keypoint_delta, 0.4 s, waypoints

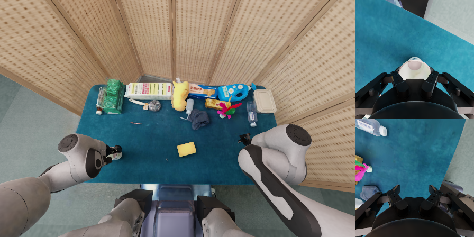R 350 687 90, 0 100 -1, 25 -1 -97, 85. L -379 780 82, 3 100 -1, -92 2 -39, 69. Camera 853, 0 93 37, 100 0 0

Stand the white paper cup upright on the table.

R503495498499499507503500499 L494513503492499507494503501
